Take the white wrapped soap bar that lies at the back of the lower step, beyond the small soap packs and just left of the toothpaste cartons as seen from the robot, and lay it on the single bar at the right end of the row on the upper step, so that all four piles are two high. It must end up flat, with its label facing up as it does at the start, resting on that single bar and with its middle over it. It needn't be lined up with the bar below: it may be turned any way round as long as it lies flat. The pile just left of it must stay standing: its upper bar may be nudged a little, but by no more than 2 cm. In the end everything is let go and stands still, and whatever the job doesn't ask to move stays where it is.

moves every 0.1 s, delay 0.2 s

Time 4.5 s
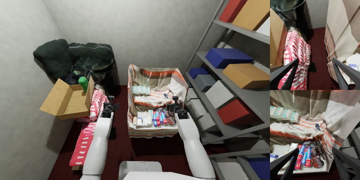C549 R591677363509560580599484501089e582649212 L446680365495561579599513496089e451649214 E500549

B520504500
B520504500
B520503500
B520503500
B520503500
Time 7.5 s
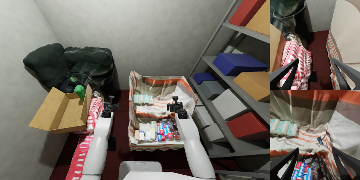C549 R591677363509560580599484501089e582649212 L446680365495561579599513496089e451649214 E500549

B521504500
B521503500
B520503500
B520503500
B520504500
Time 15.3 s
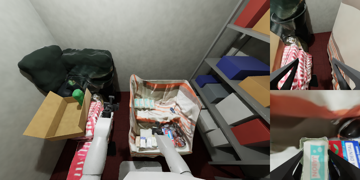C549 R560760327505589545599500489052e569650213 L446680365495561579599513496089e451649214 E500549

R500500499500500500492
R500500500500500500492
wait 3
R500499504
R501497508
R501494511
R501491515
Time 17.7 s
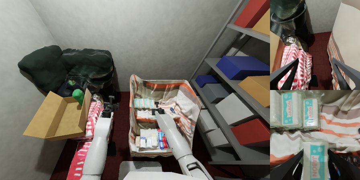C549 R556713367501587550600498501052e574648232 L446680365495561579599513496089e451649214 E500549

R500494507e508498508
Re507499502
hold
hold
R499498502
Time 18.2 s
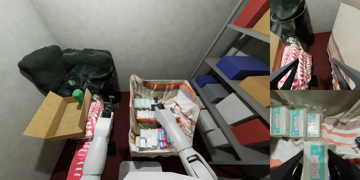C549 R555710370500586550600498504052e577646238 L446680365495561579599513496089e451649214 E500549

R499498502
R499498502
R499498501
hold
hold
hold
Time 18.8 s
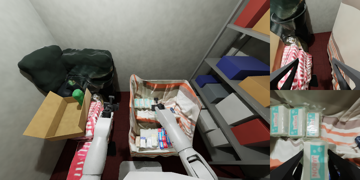C549 R556710371500586551600498503052e576646240 L446680365495561579599513496089e451649214 E500549

hold
R499500514500501499490
R498500528500501497490
R496498540500501497490
R494496544501500497490
R494496541
R496504535501500498490
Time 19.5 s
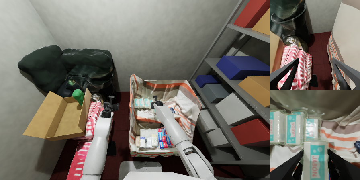C549 R555711382504587550600494502052e573642250 L446680365495561579599513496089e451649214 E500549

R498511527
R498514521499501498490e495483530
R498511516e497485525
R500506514
R503505511
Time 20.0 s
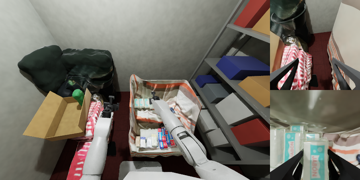C549 R553715394506587550600491503052e570635265 L446680365495561579599513496089e451649214 E500549

R501508506
R501510502
R498511499
R497509500
R498507501
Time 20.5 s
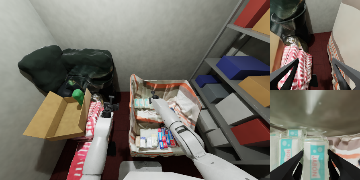C549 R555718398507586550600491501052e568631271 L446680365495561579599513496089e451649214 E500549

R499506502
R499503501
hold
hold
hold
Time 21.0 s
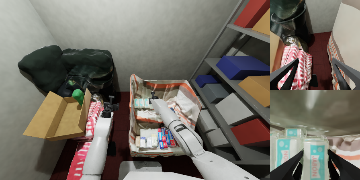C549 R554720398507586550600491501052e567630272 L446680365495561579599513496089e451649214 E500549

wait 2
R500501500500500499516
R502501500500500499516
R501501500500500500513
R502501499
R503497498
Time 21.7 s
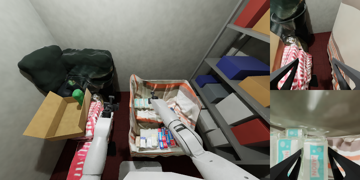C549 R554720398507586551600491502066e567631272 L446680365495561579599513496089e451649214 E500549

R504494496
R505484493
R508482488
R509475478
R508470470
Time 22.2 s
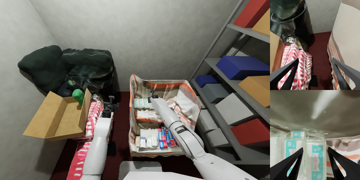C549 R553712398506585552600491502067e570634267 L446680365495561579599513496089e451649214 E500549

R505468464500500500524
R503471460499500500524e521519459
R502478463499500500514e521514467
R505482470
R507492484
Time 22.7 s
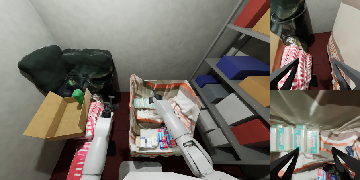C549 R553695383506585552600492502089e577641253 L446680365495561579599513496089e451649214 E500549

R508500494e516499498
R507501500
R503501500
R503501499
R502502499
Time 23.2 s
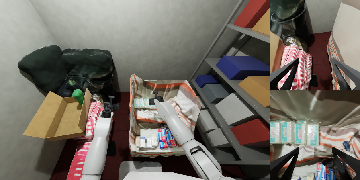C549 R555693379507586551600491502089e583643248 L446680365495561579599513496089e451649214 E500549

R502502499
R502502499
hold
hold
hold
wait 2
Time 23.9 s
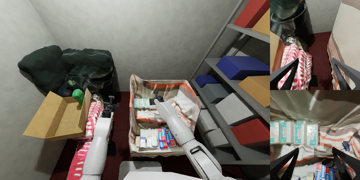C549 R555693379507586551600491502089e584643248 L446680365495561579599513496089e451649214 E500549

hold
hold
hold
hold
hold
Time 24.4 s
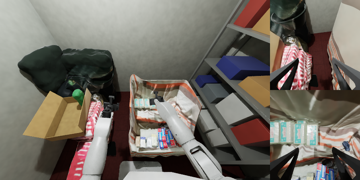C549 R555693379507586551600491502089e584643248 L446680365495561579599513496089e451649214 E500549

hold
hold
hold
hold
hold
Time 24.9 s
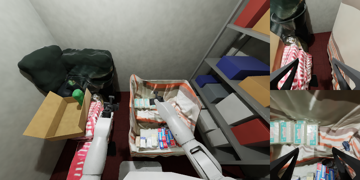C549 R555693379507586551600491502089e584643248 L446680365495561579599513496089e451649214 E500549

done
